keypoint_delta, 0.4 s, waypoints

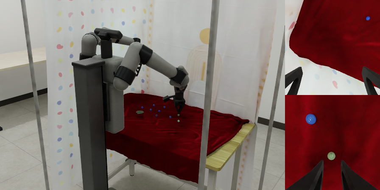R 245 788 1847, 0 100 0, -8 0 100, 26. L -39 597 2112, 0 100 1, -9 1 -100, 89. Camera 825, 0 34 94, 100 0 0

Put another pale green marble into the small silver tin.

R502519498499501496497501505 L500500500500500500500500500
